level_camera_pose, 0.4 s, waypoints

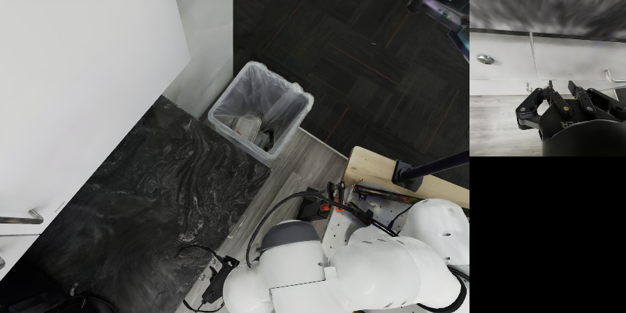R -66 1149 -133, -47 78 42, 60 -7 80, 45. Camera 998, 1 97 25, 100 -1 0
R483787217453578542560493580045

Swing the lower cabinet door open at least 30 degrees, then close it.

R483808211457582538558493581046
